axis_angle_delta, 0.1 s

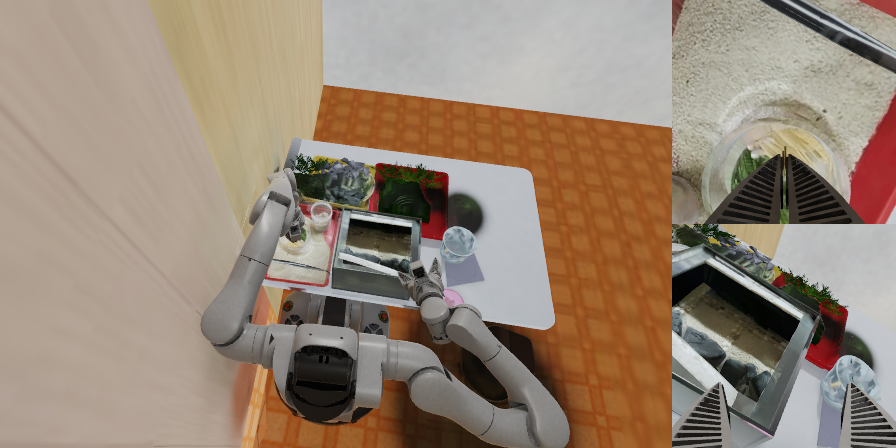R 365 -271 255, 75 0 -66, 32 -87 36, 119. L 547 199 29, 0 1 -100, -38 93 1, 4. Camera -177 -24 1373, 52 4 -85, 10 -99 2

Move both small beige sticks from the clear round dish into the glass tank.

left position: 0.0 0.0 0.0; gripper: 0.0
